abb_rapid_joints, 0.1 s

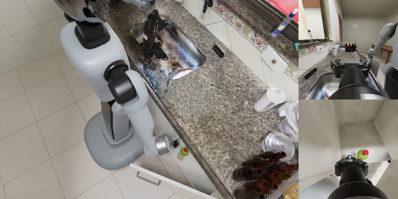R joints -63 57 -36 44 74 8 10, 272 -372 -480, 46 -6 -88, -14 -99 -1, 22. L joints 141 26 -77 -104 -82 -21 47, 401 31 222, 0 -98 -18, -100 0 0, 99. Camera -114 -562 999, 24 38 -89, 85 -53 0
T_ROB_R: MoveAbsJ [-62.7,56.6,-36.4,44.0,74.3,8.1,10.3], vmax, fine, tool0;
T_ROB_R: g_MoveTo 22.3;
T_ROB_L: MoveAbsJ [140.8,26.2,-76.6,-103.9,-81.9,-21.1,47.0], vmax, fine, tool0;
T_ROB_L: g_MoveTo 99.3;

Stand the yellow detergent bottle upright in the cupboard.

T_ROB_R: MoveAbsJ [-60.8,59.8,-36.6,38.1,73.9,8.2,7.8], vmax, fine, tool0;
T_ROB_R: g_MoveTo 0.0;
T_ROB_L: g_MoveTo 100.3;
